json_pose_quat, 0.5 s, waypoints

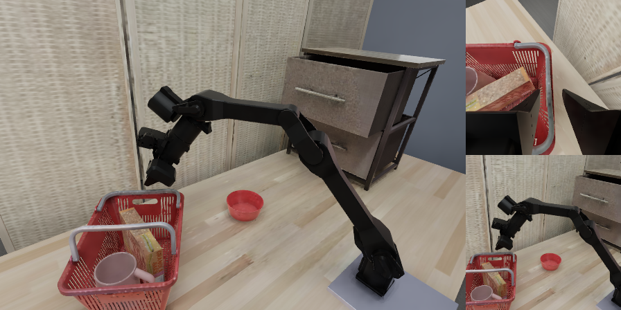R 463 334 182, 31 50 -81, 85 -53 0, 29. Camera -85 542 536, 67 -59 -45, -64 -77 6
{"arm": {"position": [0.463, 0.334, 0.182], "rotation": [0.152, -0.832, -0.459, -0.272], "gripper": 0.029}}

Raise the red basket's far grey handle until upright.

{"arm": {"position": [0.470, 0.349, 0.155], "rotation": [0.156, -0.832, -0.461, -0.267], "gripper": 0.030}}
